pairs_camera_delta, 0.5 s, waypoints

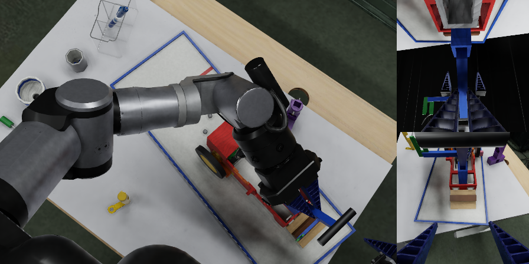R 290 239 1066, -53 -41 74, 74 -66 16, 89. L 214 146 1041, 51 71 49, 74 -65 17, 14. Camera 1197, 0 -24 -97

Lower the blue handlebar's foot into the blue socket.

R: position x=+0 y=+0 z=+0 rotation rx=+0.1 ry=+0.0 rz=+0.6 grip=+2 | L: position x=+2 y=+3 z=+0 rotation rx=+0.2 ry=-0.1 rz=+0.1 grip=-14
